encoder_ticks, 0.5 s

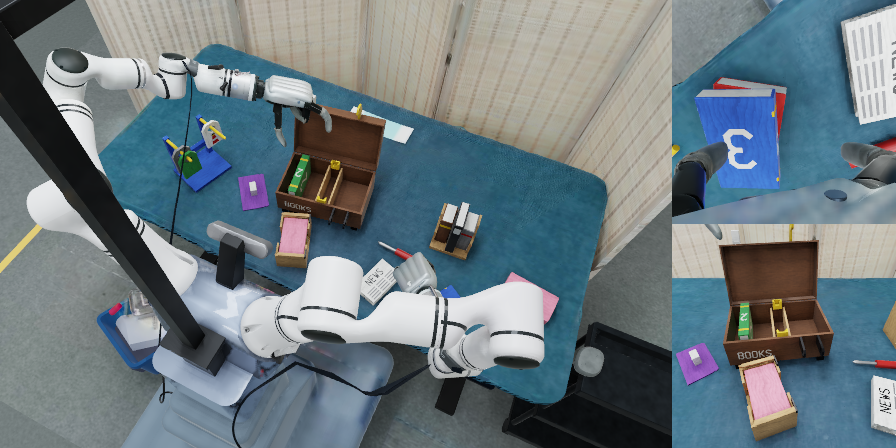R joints 18 -57 -2 -102 -104 53 -47, 272 -323 96, 15 -17 -97, 60 80 -5, 87, tips -5 74 142, -12 148 152, -15 87 76, -34 78 72, -51 80 66. L joints -56 -64 -34 -74 -30 -39 102, 427 39 307, -40 -55 -73, 58 -77 25, 95, tips 6 67 144, 16 153 150, 21 87 84, 37 78 73, 54 80 67. Camera -237 -341 1155, 48 22 -85, 42 -91 1
2257,1395,2020,883,864,2650,1510,87,-5,74,142,-12,148,152,-15,87,76,-34,78,72,-51,80,66,1413,1322,1657,1210,1711,1609,3207,95,6,67,144,16,153,150,21,87,84,37,78,73,54,80,67

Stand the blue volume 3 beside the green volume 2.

2241,1350,1970,1055,754,2758,1659,102,-5,70,144,-12,153,152,-15,87,76,-34,79,72,-51,80,66,1414,1317,1640,1214,1754,1605,3187,100,6,67,144,16,153,150,21,87,84,37,78,73,54,80,67
